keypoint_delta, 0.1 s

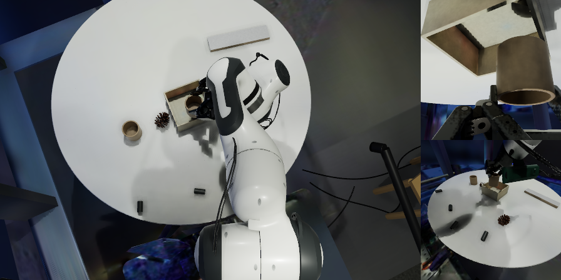R -52 1076 401, -68 73 4, -7 -1 -100, 58. Camera 1212, 0 97 25, 100 0 0

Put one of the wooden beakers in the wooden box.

R502503509492494465497497546
